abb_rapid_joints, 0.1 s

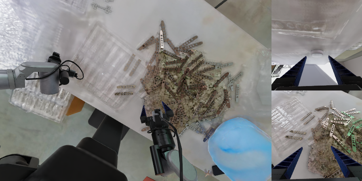R joints -80 -80 99 -137 -29 36 -27, 341 -117 130, 45 46 -77, 71 -70 0, 103. L joints -60 86 -99 -116 49 73 108, 220 500 38, -4 51 -86, -100 -10 -1, 81. Camera 449 70 756, -15 -10 -98, 54 -84 0
T_ROB_R: MoveAbsJ [-80.4,-80.1,98.6,-137.0,-29.4,35.6,-27.2], vmax, fine, tool0;
T_ROB_R: g_MoveTo 102.8;
T_ROB_L: MoveAbsJ [-60.5,86.1,-98.7,-116.3,48.8,72.6,108.1], vmax, fine, tool0;
T_ROB_L: g_MoveTo 80.9;

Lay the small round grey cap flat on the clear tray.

T_ROB_R: g_MoveTo 103.4;
T_ROB_L: MoveAbsJ [-58.7,85.4,-99.6,-111.9,47.8,69.0,109.7], vmax, fine, tool0;
T_ROB_L: g_MoveTo 80.3;
